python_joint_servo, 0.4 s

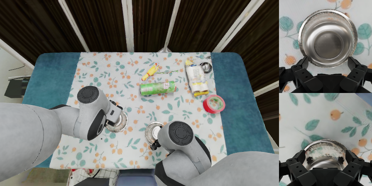R joints -4 9 21 -165 -21 172 133, 316 -121 23, 0 1 -100, -62 78 0, 85. L joints -13 15 1 -150 -2 165 56, 417 166 20, -1 0 -100, -93 36 0, 85. Camera 267 -7 743, 39 2 -92, 6 -100 0
right.servo_j([-0.077, 0.149, 0.363, -2.877, -0.359, 3.009, 2.322])
right.gripper.move(0.085)
left.servo_j([-0.219, 0.270, 0.014, -2.622, -0.031, 2.885, 0.981])
left.gripper.move(0.085)

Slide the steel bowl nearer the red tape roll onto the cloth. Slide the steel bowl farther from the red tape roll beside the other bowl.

right.servo_j([-0.028, 0.206, 0.351, -2.774, -0.364, 2.954, 2.358])
left.servo_j([-0.292, 0.260, 0.009, -2.641, -0.015, 2.898, 0.886])
